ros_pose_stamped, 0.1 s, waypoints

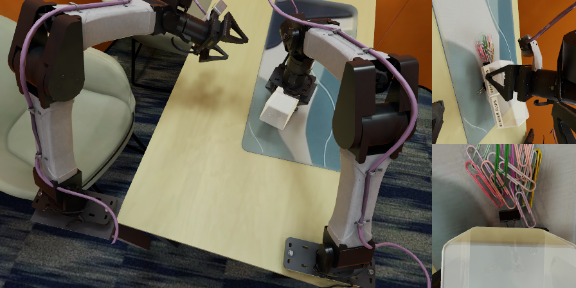R 411 -163 53, 8 -3 -100, -27 -96 1, 68. L 448 9 169, 18 -85 -49, -13 -51 85, 90. Camera -89 -66 707, 43 9 -90, 22 -98 0
right_pose: {position: {x: 0.4114, y: -0.1627, z: 0.0535}, orientation: {x: 0.990, y: -0.135, z: 0.041, w: 0.009}}
right_gripper: {position: 0.0683}
left_pose: {position: {x: 0.4476, y: 0.0085, z: 0.1691}, orientation: {x: 0.863, y: -0.012, z: 0.111, w: 0.493}}
left_gripper: {position: 0.0895}

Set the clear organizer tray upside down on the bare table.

right_pose: {position: {x: 0.4099, y: -0.1679, z: 0.0536}, orientation: {x: 0.990, y: -0.135, z: 0.029, w: 0.013}}
right_gripper: {position: 0.0276}
left_pose: {position: {x: 0.4456, y: 0.0121, z: 0.1738}, orientation: {x: 0.864, y: -0.009, z: 0.116, w: 0.489}}
left_gripper: {position: 0.0896}
